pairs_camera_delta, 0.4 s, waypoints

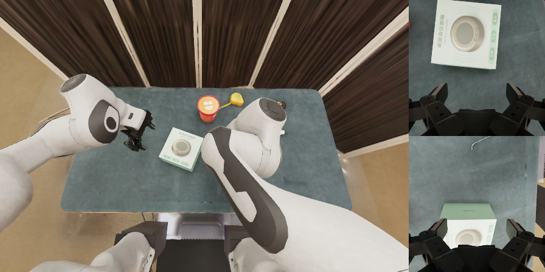R 48 65 641, -31 38 87, -27 84 -47, 85. L -229 8 671, 25 41 88, -26 90 -35, 85. Camera 833, 1 -35 -94

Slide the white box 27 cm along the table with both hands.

R: position x=-48 y=+22 z=+107 rotation rx=-4.0 ry=-4.9 rz=+8.1 | L: position x=+13 y=+2 z=+103 rotation rx=-1.8 ry=+8.2 rz=+2.9
